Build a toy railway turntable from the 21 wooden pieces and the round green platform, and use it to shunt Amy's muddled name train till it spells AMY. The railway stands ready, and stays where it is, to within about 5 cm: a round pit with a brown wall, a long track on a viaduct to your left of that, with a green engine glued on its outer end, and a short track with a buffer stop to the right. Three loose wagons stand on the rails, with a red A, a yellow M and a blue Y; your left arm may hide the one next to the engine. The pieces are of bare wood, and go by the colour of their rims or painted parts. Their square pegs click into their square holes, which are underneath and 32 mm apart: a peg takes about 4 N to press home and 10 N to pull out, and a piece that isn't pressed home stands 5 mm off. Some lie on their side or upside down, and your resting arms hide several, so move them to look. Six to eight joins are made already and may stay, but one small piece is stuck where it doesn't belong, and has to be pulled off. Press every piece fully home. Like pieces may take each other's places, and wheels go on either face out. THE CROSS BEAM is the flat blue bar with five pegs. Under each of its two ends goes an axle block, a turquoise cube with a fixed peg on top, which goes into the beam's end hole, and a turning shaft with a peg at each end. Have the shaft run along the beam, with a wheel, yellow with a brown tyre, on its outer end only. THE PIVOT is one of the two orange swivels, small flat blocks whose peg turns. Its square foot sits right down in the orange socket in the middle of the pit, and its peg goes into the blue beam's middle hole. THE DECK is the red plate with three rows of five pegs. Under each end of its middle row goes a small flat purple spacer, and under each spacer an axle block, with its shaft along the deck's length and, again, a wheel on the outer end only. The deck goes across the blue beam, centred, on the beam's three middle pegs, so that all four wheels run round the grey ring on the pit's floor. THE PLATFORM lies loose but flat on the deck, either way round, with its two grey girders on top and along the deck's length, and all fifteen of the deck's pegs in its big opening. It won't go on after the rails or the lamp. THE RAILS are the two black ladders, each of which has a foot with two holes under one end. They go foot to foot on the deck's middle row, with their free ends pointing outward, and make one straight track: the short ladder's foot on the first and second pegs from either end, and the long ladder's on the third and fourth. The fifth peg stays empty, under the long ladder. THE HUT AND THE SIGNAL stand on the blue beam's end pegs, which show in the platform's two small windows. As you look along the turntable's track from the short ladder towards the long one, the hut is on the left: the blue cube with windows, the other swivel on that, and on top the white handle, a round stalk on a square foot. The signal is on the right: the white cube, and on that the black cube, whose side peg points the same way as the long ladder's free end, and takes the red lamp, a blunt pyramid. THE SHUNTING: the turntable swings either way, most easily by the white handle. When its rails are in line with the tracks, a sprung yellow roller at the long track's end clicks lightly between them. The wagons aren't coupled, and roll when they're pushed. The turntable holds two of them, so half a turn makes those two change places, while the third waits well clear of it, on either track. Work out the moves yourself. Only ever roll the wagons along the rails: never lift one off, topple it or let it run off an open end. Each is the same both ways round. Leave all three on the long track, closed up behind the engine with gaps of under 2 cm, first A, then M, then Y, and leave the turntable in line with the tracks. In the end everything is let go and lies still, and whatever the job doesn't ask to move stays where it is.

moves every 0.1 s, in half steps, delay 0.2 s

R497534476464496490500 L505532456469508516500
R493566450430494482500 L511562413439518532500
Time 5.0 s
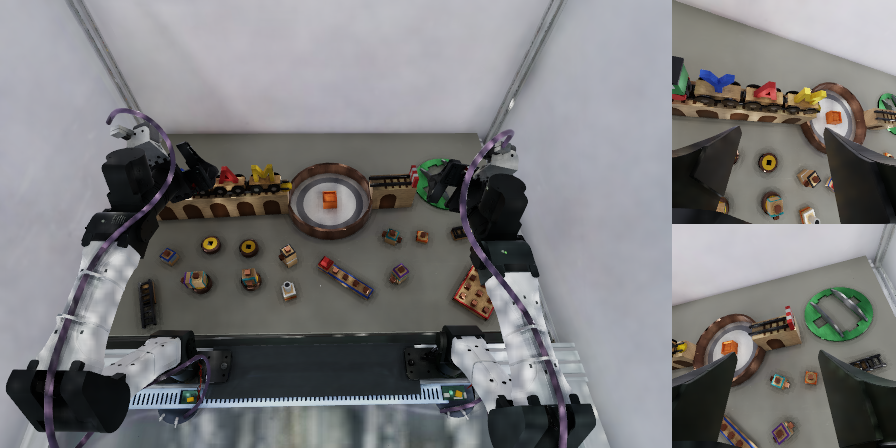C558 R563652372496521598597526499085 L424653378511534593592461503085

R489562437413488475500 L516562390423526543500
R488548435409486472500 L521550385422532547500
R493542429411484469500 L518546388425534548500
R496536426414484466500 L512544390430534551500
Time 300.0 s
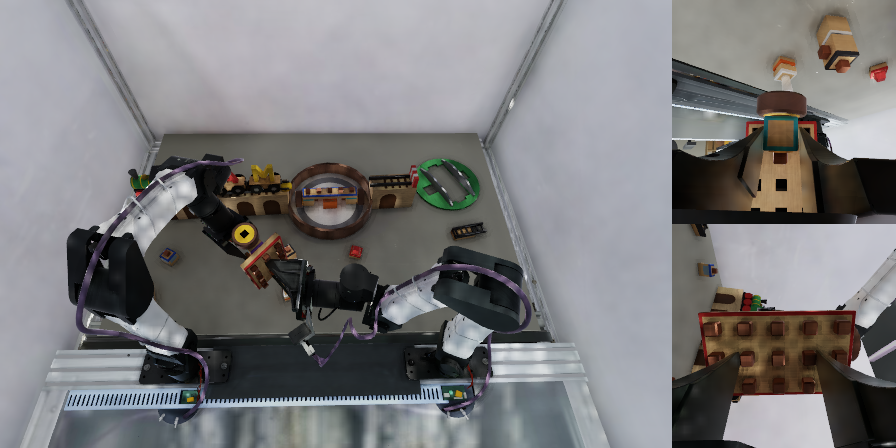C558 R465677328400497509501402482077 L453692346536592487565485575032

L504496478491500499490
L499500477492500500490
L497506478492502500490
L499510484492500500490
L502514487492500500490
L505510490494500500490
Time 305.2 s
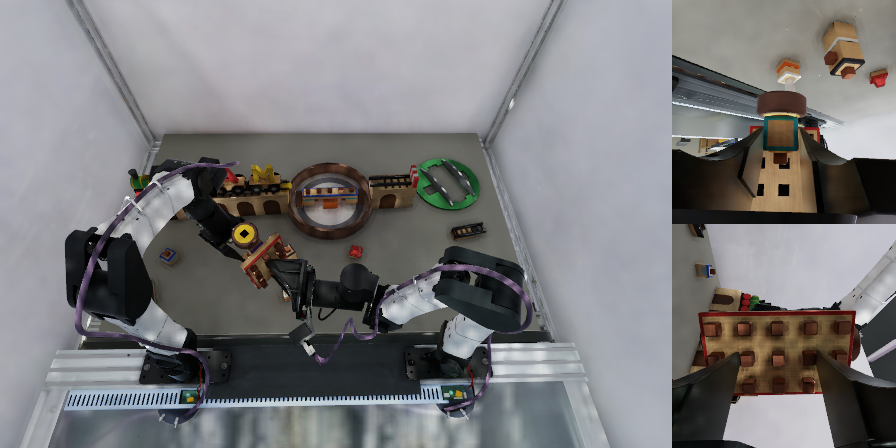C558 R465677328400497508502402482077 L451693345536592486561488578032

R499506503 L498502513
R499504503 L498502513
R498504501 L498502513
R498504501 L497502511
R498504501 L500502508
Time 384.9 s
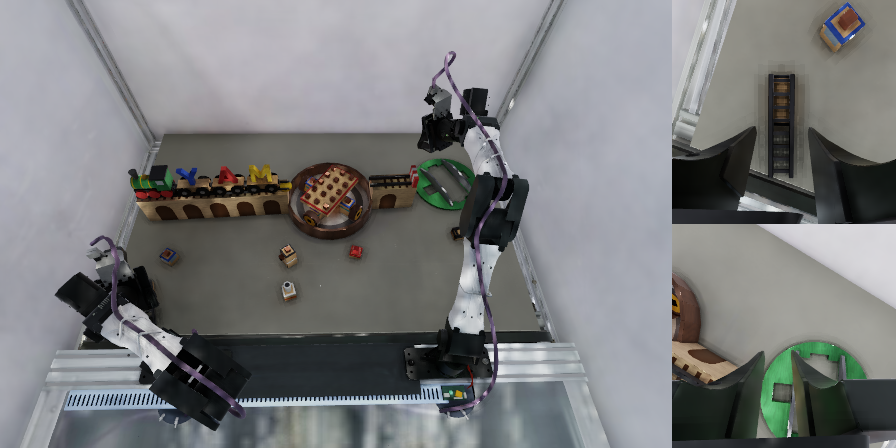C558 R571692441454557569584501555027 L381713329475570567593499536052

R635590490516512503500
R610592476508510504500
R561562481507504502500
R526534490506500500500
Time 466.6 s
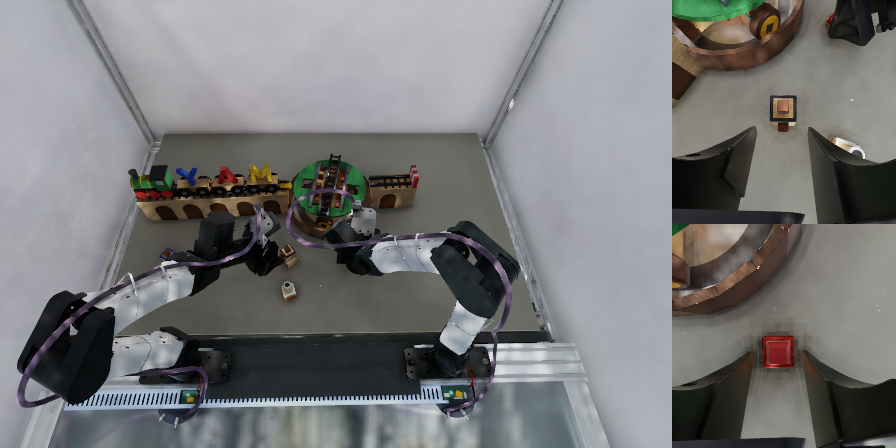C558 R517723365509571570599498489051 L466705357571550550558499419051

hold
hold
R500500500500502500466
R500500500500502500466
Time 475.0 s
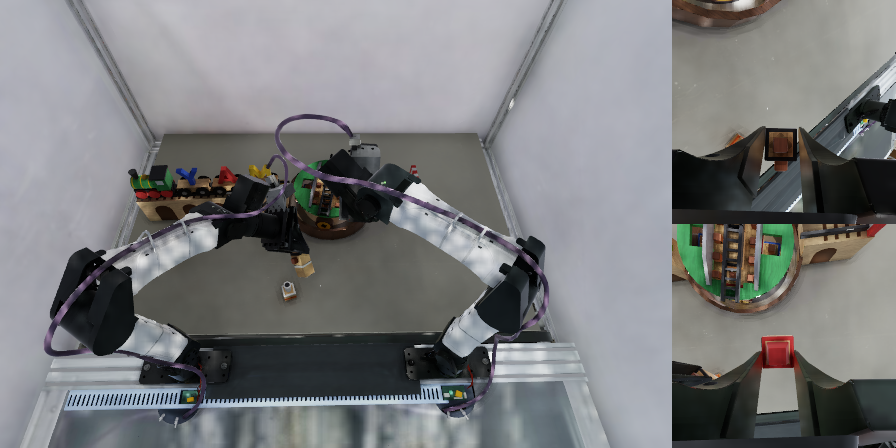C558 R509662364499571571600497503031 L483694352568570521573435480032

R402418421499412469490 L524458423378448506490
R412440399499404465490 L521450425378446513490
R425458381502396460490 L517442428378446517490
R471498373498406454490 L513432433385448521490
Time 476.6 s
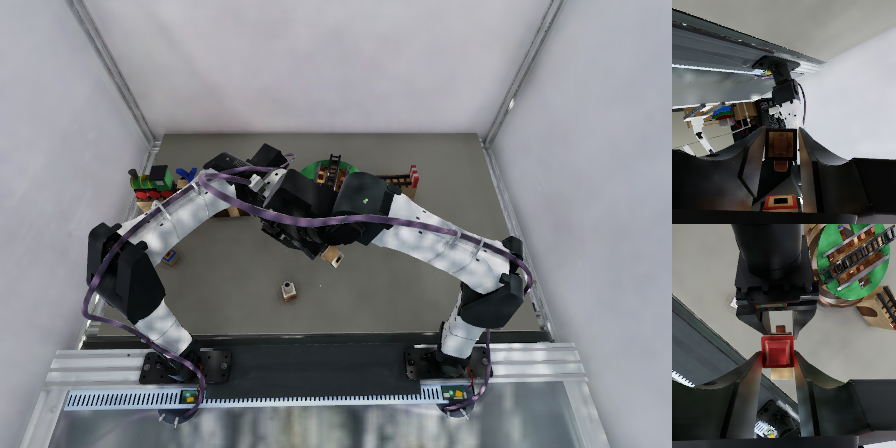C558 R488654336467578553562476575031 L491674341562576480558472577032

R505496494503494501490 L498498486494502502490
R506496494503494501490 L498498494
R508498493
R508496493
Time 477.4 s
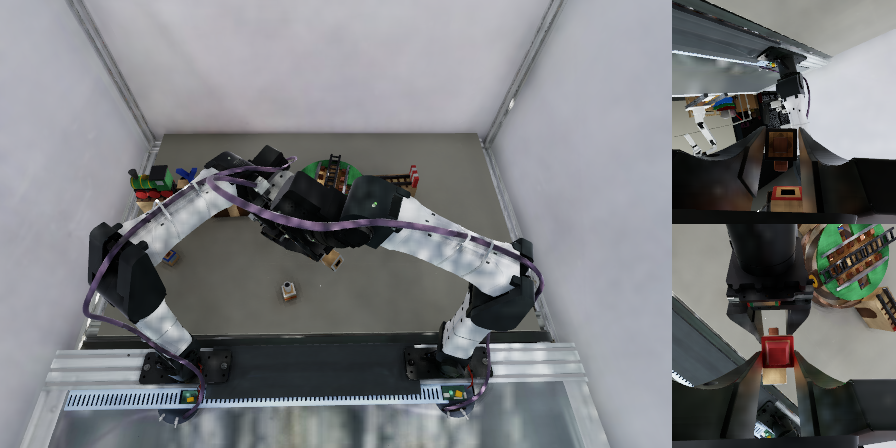C558 R489652336464576554561476576031 L491673339562575476559476577032

R497506497
R497504499
hold
hold
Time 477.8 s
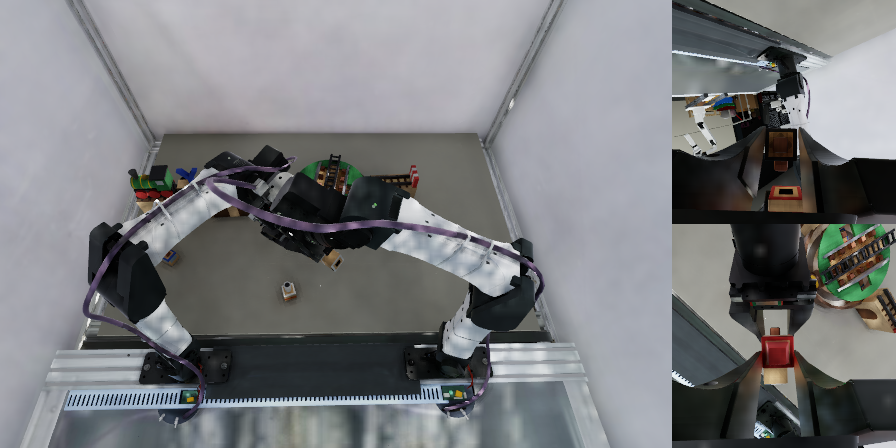C558 R489653335463576553560476576031 L491673339562575476559476577032

hold
R499508498499500496490
R499512496
R500516494498500494490
R500516494
R499512496
R500508500
R500508500
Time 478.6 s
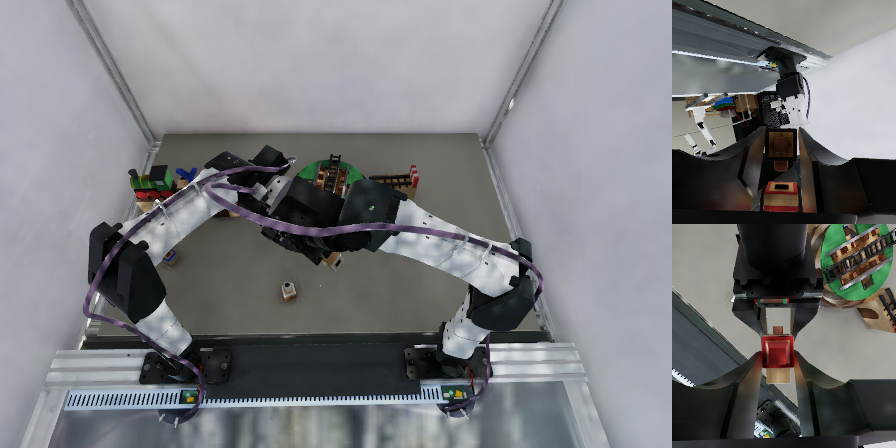C558 R489654334464577552559475577031 L491673339562575476559476577032

R500506500
R501506502
R500506500
R501506502
R501504502
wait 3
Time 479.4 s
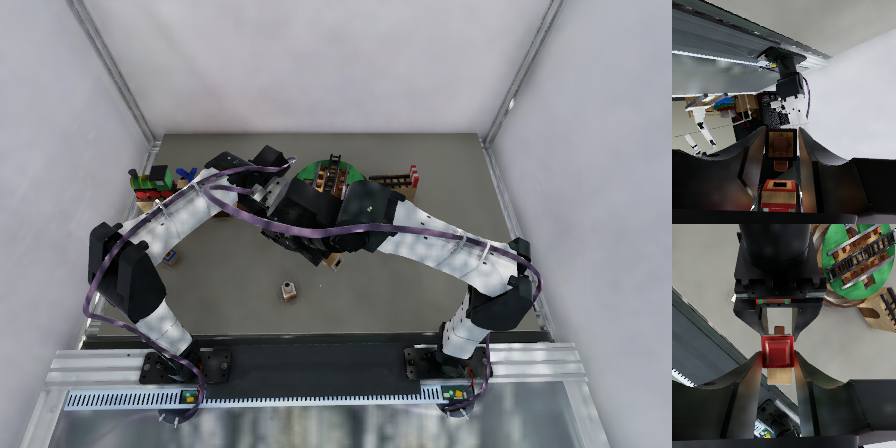C558 R489655334465578552559475577031 L491673339562575476559476577032

hold
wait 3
R504498505
R504498507
R504496507
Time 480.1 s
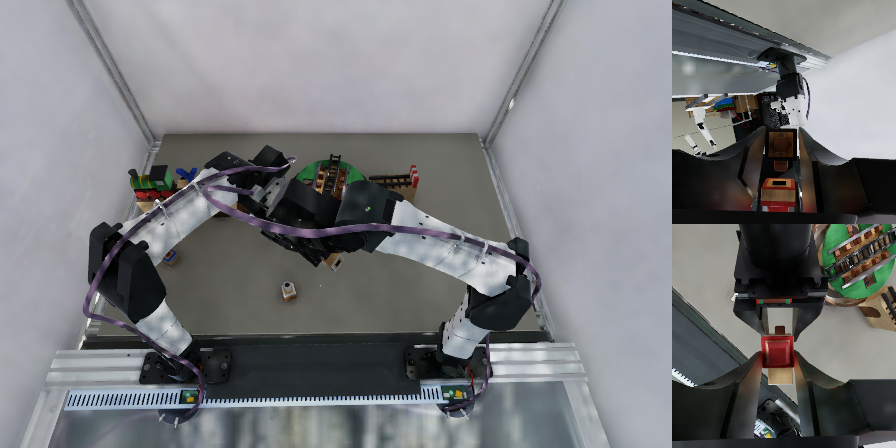C558 R489655334465578552559475577031 L491673339562575476559476577032

R502496508
R504504507499500498490
R506512505499500496490
R509518503498500494490
R511524501497498490490
R511524503497498490490
R513518502496500493490
R513518502496500493490
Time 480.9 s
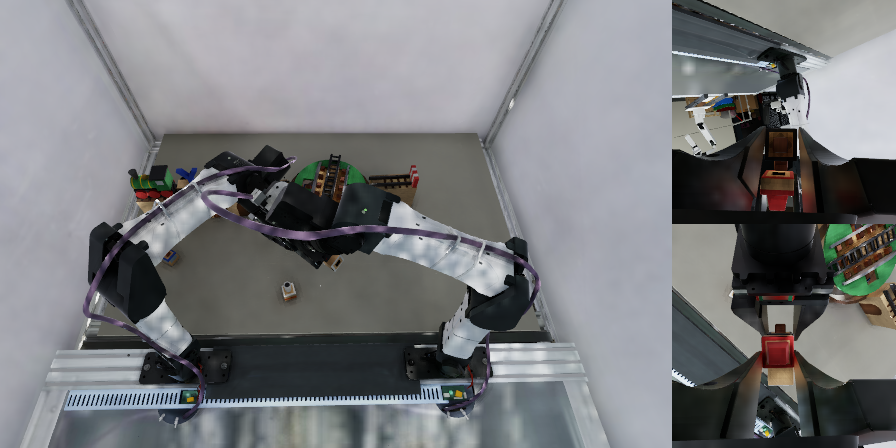C558 R490658334468579551558474577031 L491673339562575476559476577032

R513514502496500493490
R516518499495498491490
R520522498494498487490
R522524497494498487490 L501496497
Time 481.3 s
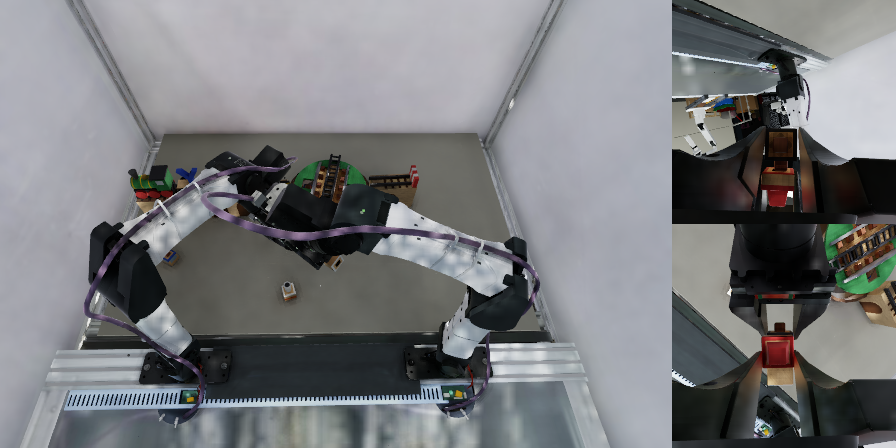C558 R490658334468580551558474577031 L491674339561576476559477577032

R524524497493498485490 L501494497
R520520498495498489490 L501494497
R515514500496498493490 L501494497
R511510501496498495490 L501494497
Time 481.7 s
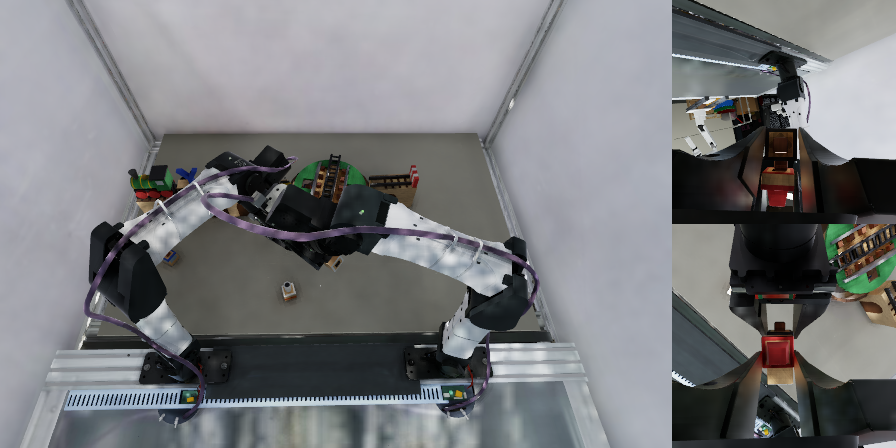C558 R490659334469580551558474577031 L491674339560576477559477577032

R507504502497498499490 L501494497
R503500503501498502490 L501494497
R501500504 L501494497
R503500503 L501494497
R505500503 L501494497
R507500502 L501496497
R507500502 L501496497
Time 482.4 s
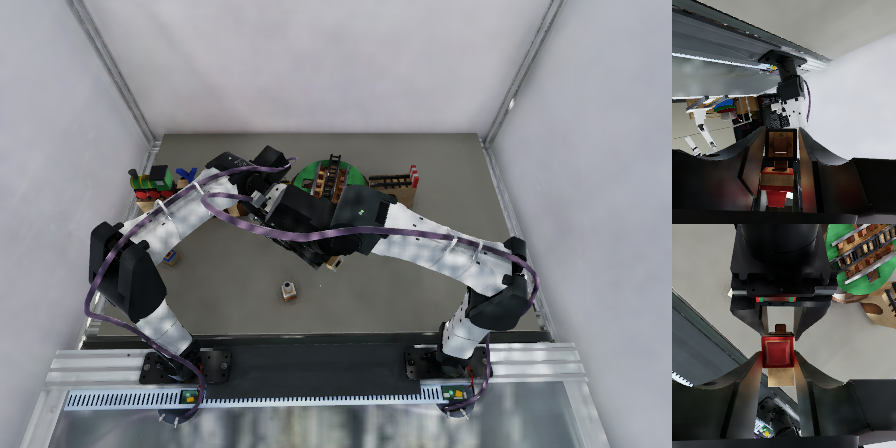C558 R489659334468580551558474577031 L491674339561576477559477577032

R507500502 L501496497
R509502501 L500496500
R507502502
R507502502
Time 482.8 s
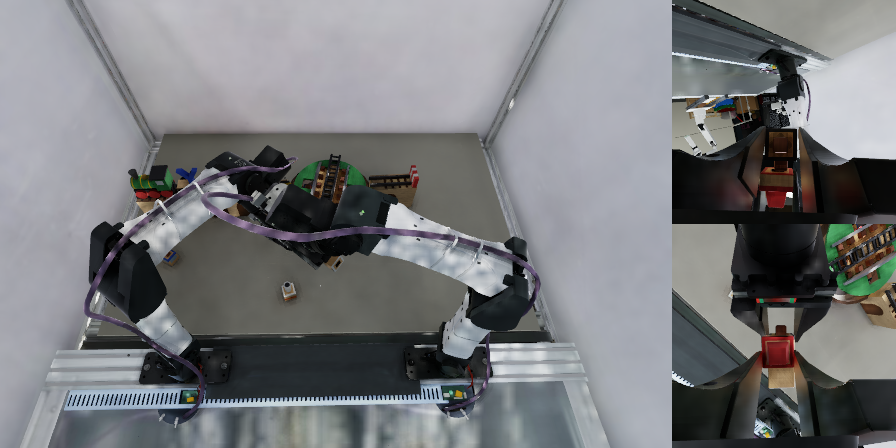C558 R489659334467579552558474577031 L491674339561576476559477577032

R506502500
R504504499
R504504499
R504504499
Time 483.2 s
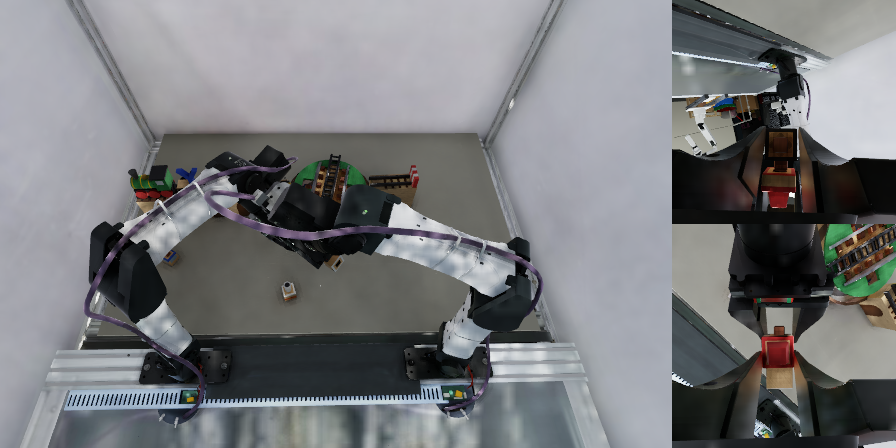C558 R490658335467579552558474577031 L491674339561575476559477577032

R504504499
R504504499
R504502499
R504502499
R504502499
R504502499
R504500501
R505496503
R509500501499502496490
R515502500500502494490
R513504502502502493490
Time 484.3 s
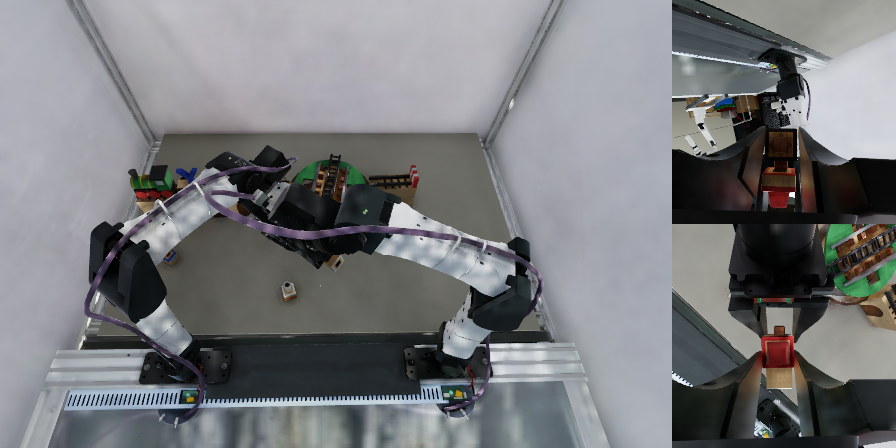C558 R490658335467579551558475577031 L491674339561575476559477577032

R513502508504502492490
R514502506502502493490 L496506501
R518504503502502493490 L496506501
R516502505502502493490 L498506501
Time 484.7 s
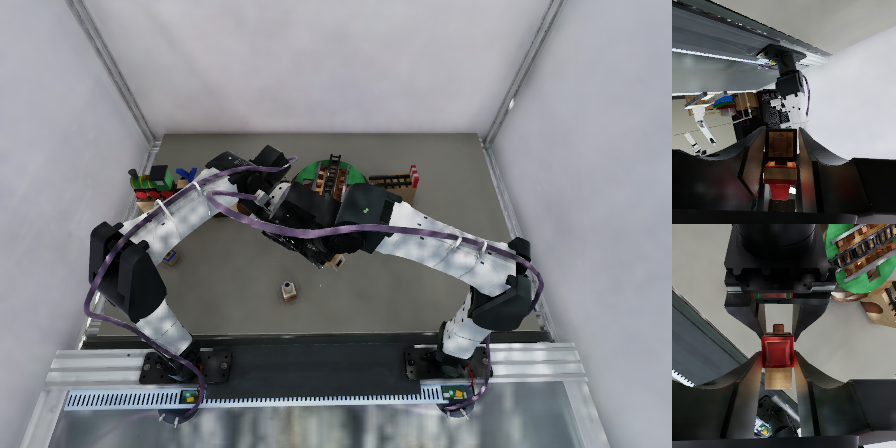C558 R491659335468580550558474578031 L492673338563574476559476577032

R516502510504502492490 L496506501
R517502507504502492490 L496506501
R518504505501502491490 L496504501
R512510498500500492490 L496504499
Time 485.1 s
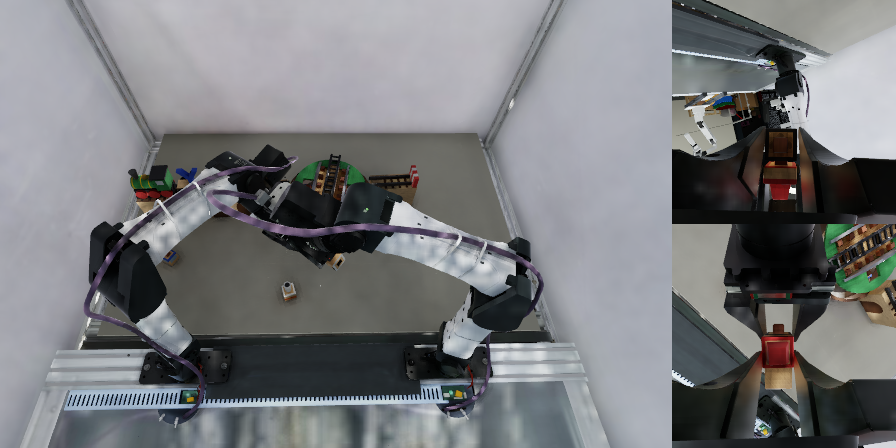C558 R491659335468580550558475577031 L492673339563574476559475577032

R506518494497500490490 L496504499
R508520493496500489490 L496504499
R513522494496500487490 L496504499
R501510497499500496490 L497504499
R492496500504500505490
R492496500504500505490
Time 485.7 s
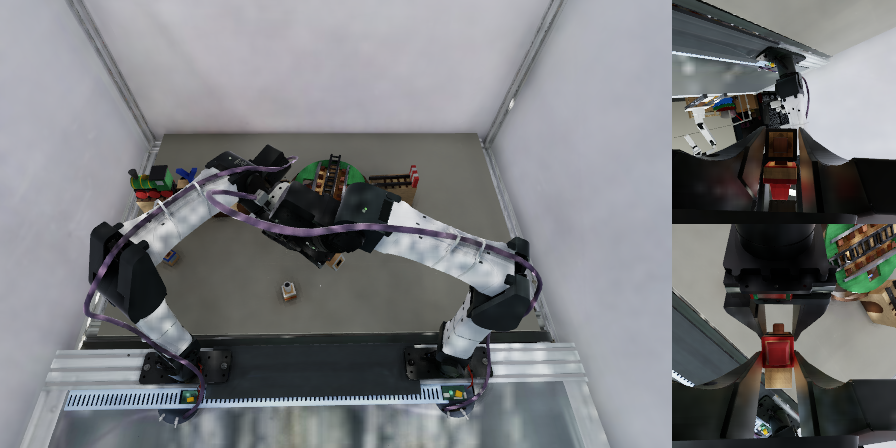C558 R491659335468581550558474577031 L492673339562575477559476577032

R492496500
R496498499
R496498499
R496498499
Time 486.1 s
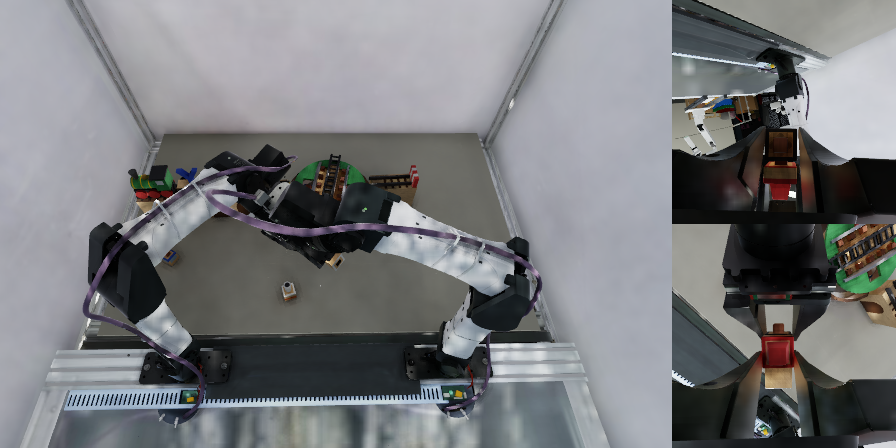C558 R491659335468580550558475577031 L491673339562575477559475577032

R496498499
R496496499
R496496501
R499496503
R499496503
R499496503
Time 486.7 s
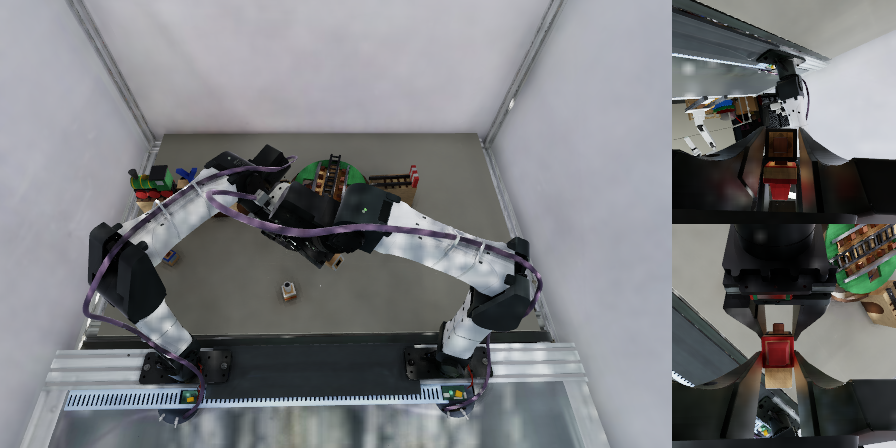C558 R491659335468580550558475577031 L491673339561576477559476577032

R499496503
R499496503
R518524497498500488490 L505476490496502489490
R537554491492502473490 L511452482493504479490
R558570484488502460490 L515428474493506471490
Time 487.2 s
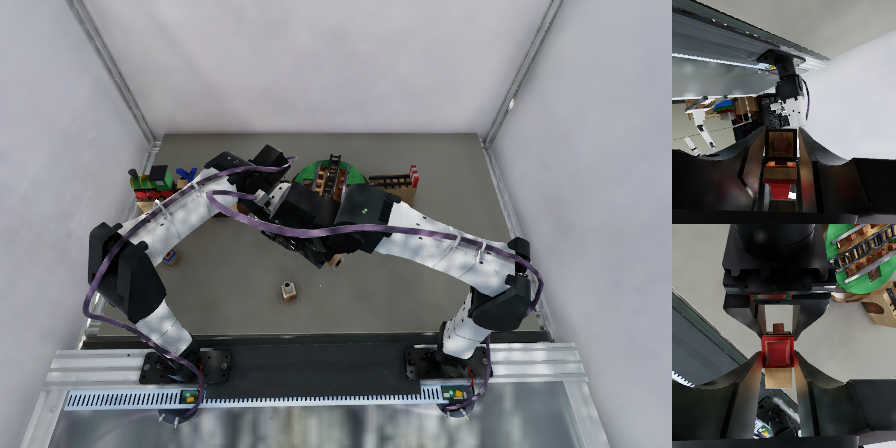C558 R491660335468580550558475577031 L491673339561576477559476577032

R555564487488502462490 L516426476493506471490
R552558484486500462490 L514428479495506470490
R550554485486500462490 L514428479495506470490
R550554485486500462490 L514428479495506470490
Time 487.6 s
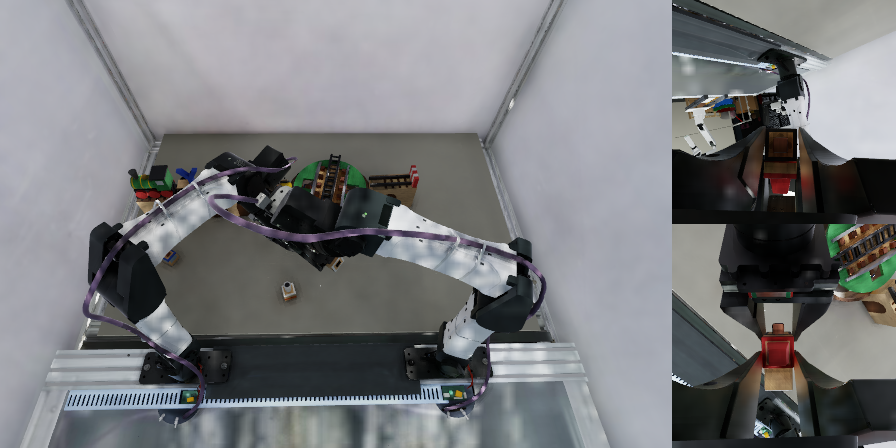C558 R491661335468580551559474577031 L491674339561576477559476577032

R550554485486500462490 L514428479495506470490
R550554485486500462490 L514428479495506470490
R550554485486500462490 L514428479495506470490
R550556485486500462490 L514430479494506473490
R550556485486500462490 L514432479494506473490
R550560486486500460490 L517436480494506473490
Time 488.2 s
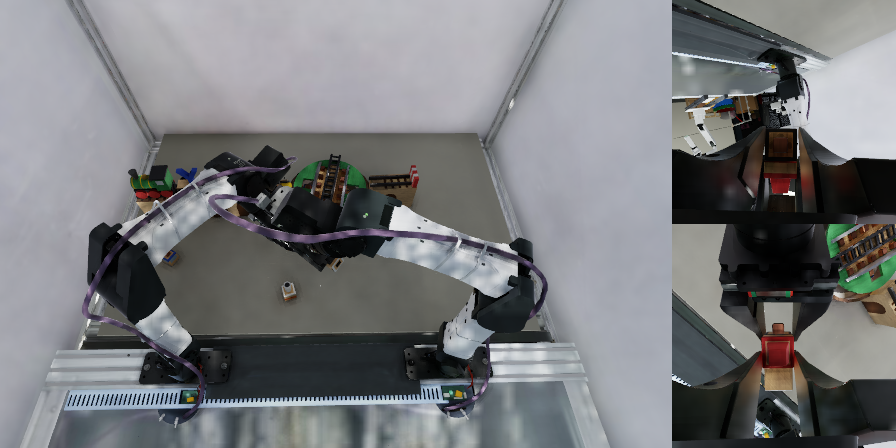C558 R491661334467579551558475577031 L491673338561575477559476577032

R551564488485500459490 L517442482494506473490
R551570488484502457490 L517448482492506473490
R551572490484502455490 L518452484492506475490
R553576490484502455490 L520456483490506476490
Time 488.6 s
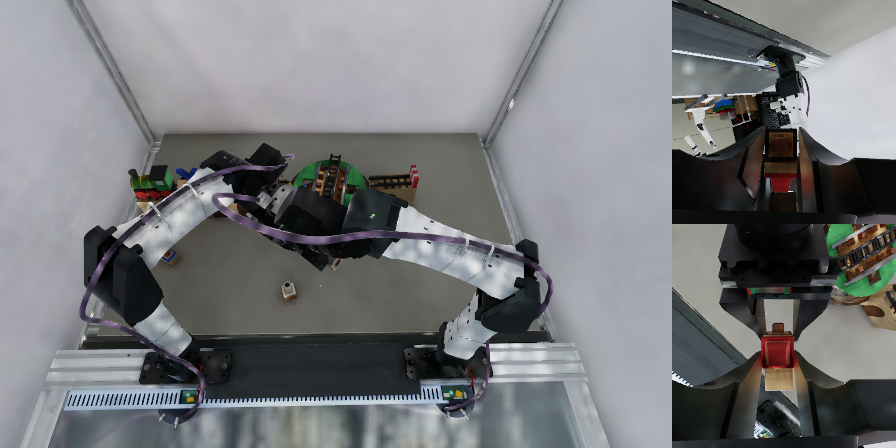C558 R491659334464578552558475577031 L490671338562575478558474577032

R553576488481502453490 L520458483490506476490
R553578488481504453490 L519460481490506476490
R553580488481504453490 L519462480488506476490
R553582488481504453490 L519464480487508477490
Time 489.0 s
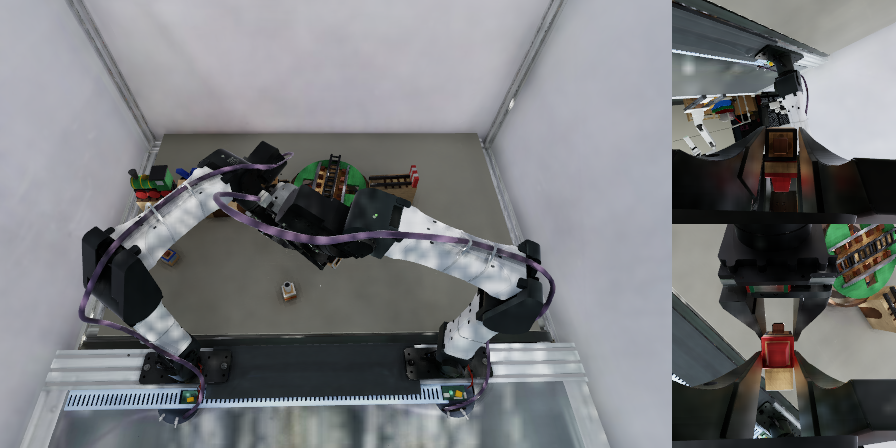C558 R491658334463577552558475577031 L490670339563575479558473577032

R553584488481504452490 L519466480487508479490
R551584488481504452490 L519466480487508479490
R551584488481504452490 L519468480487508479490
R553584488481504452490 L519468480487508479490
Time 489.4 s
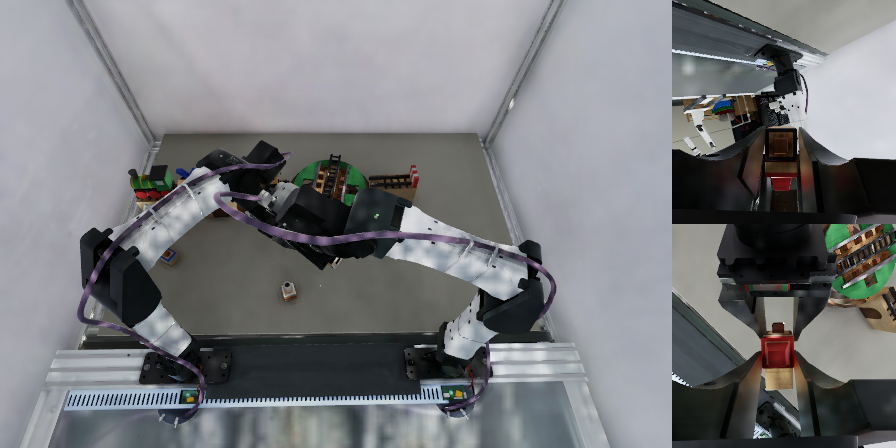C558 R491657334463576553558475577031 L490669339563575480558472577032

R553582488481504453490 L519468480487508479490
R553582488481504453490 L519468480487508479490
R553584488481504452490 L519468480487508479490
R551586488481504452490 L519468480485506479490
R551586488481504452490 L519470480485506479490
R551584488481504452490 L519470480485506479490
R551584488479504452490 L519470480485506479490
R551584488479504454490 L519468480485506479490
R553582488479504454490 L517470480485506479490
R500500500500500500490 L500500500500500500490
R500500500
R500504500
R500514500496502495490 L497508499
R499526503493502492490 L497520499493500504490
R499528503493504492490 L497522499493500504490
R497538505492504488490 L497534499489500505490
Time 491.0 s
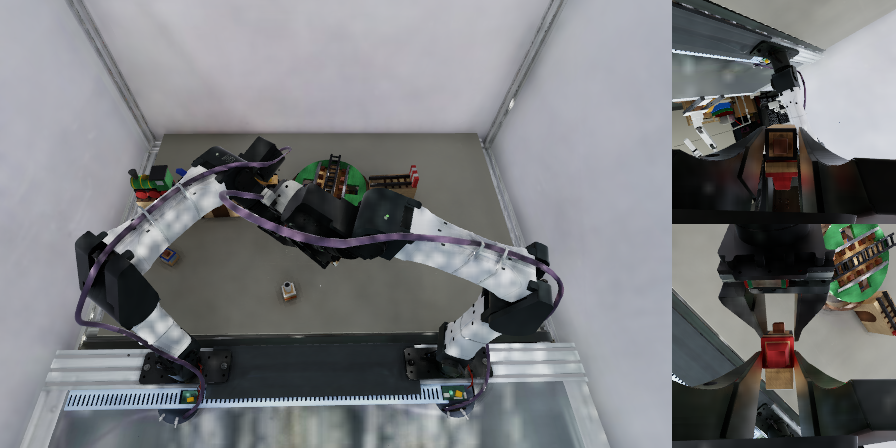C558 R491654334461574554558474577031 L491666339565574482557469576032

R495546506490504486490 L497542499488500508490
R494552508489506485490 L497550499486500509490
R494556508488506483490 L498556501484500509490
R492560509488506483490 L498560501483500512490
R491560511486508483490 L498560501483500512490
R491560511486508483490 L498562501483500512490
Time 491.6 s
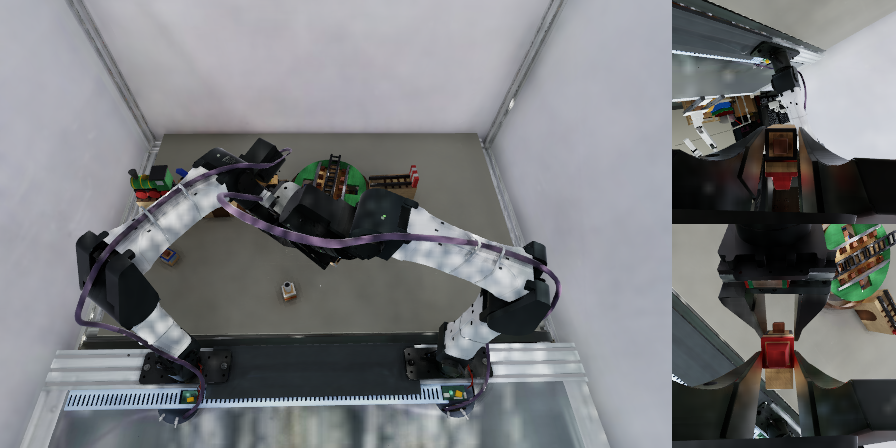C558 R491656334462576554557473578031 L491667339564574481557470576032

R489560512486508483490 L498564501481500512490
R489554512488508487490 L498560501481500512490
R488548510488506489490 L496554501483500512490
R488542508491504490490 L496548499483500512490
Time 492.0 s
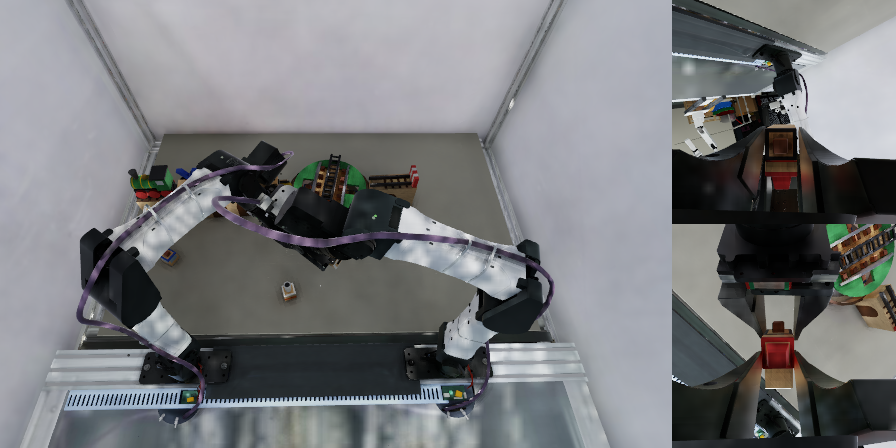C558 R492659334466578553557472577031 L491670339564574480558471576032

R487540506491504492490 L495546497483498512490
R487540506491504492490 L495546497483498512490
R487540506491504492490 L495546497483498512490
R488540508491504492490 L495544497483498512490
R485536507492502494490 L493540498485498513490
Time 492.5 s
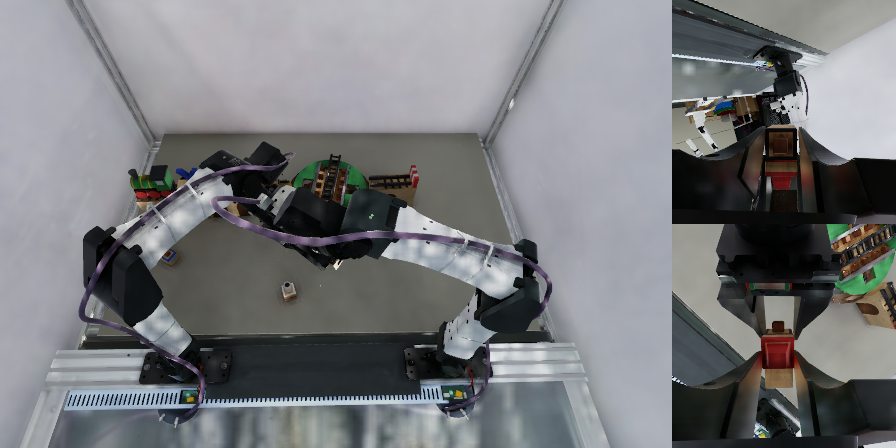C558 R492659334468579553558472577031 L492671339564574479559472576032

R483526507493502498490 L491530499491498511490
R484512503 L491516499496498508490
R485504500 L492506496498496507490
R486500502 L493502498500496506490
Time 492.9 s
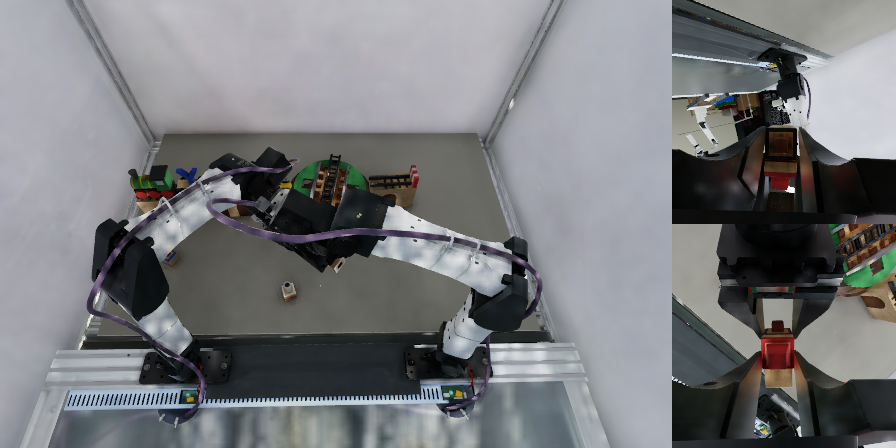C558 R492664335472582550558473577031 L492676339562574474560477577032

R486498502 L493500498499498504490
R488498502 L494500500499498504490
R488498502 L496500499
R488498502 L496500499
R489498504 L496500501
R489498504
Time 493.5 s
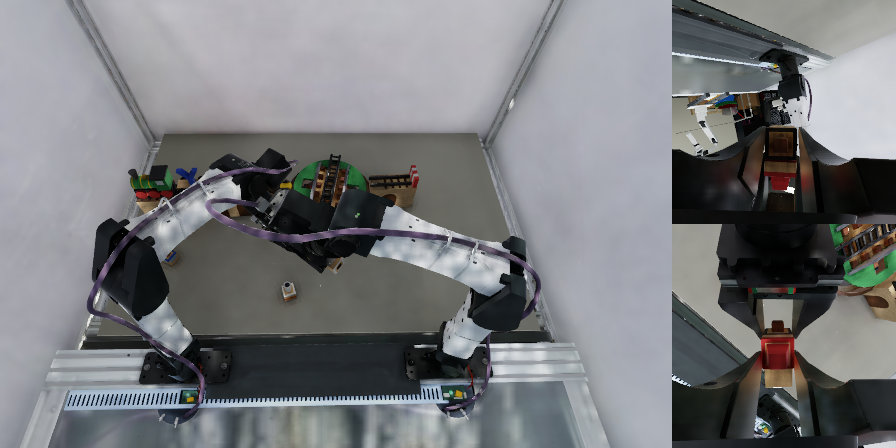C558 R492664335472582550558473577031 L491676339561574474560478577032

R489498504
R491496505
R490496503
R491494505
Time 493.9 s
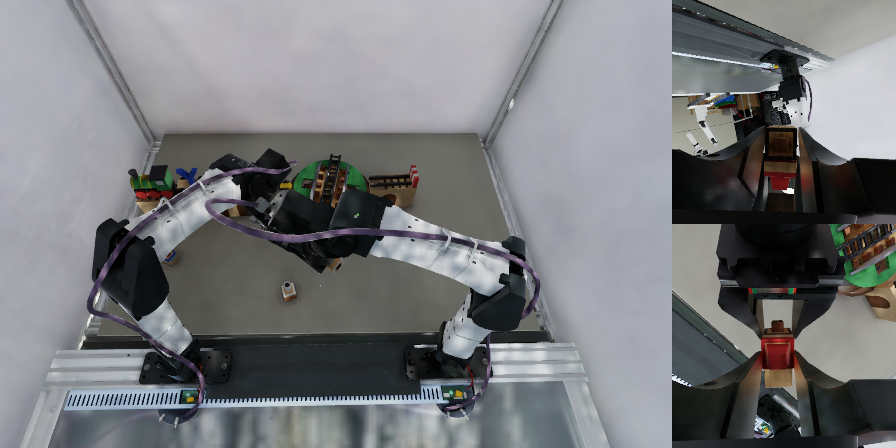C558 R491665335472582549558474577031 L491676339561575474560479577032

R493494504
R493494504
R492494502 L501496502
R493494504 L501496502
R492494502 L501496502
R493494504 L501496502
R494494502 L503496501
R494494502 L503496501
R494494502 L502496499
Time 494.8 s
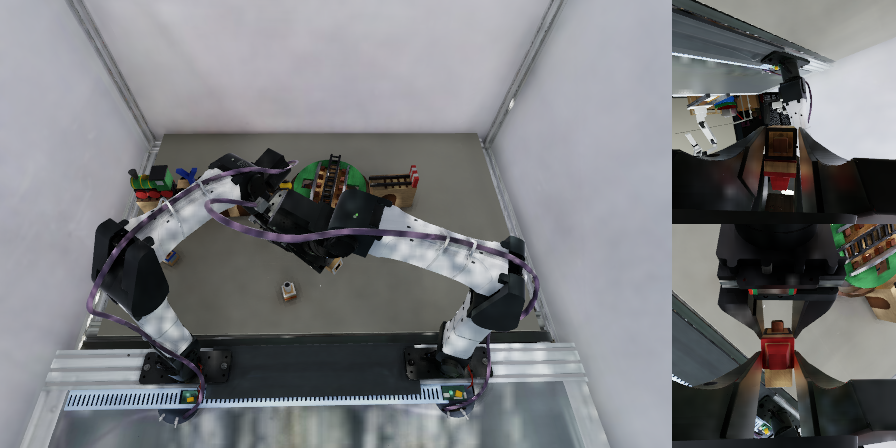C558 R491665335472582549558474577031 L490676339560576474560479578032

R494494502 L502496499
R494494502 L503498501
R494494502 L503498501
R494494502 L502498499
R494494502 L502498499
R494494502 L502498499
R516538497492500488490 L508470491498502488490
R538580494481502472490 L514444483495502478490
R537578493481502472490 L514444483497502478490
R537570491481500472490 L517440480494504475490
R541558485483500472490 L520434477493506471490
R541556485485500471490 L521432475492508469490
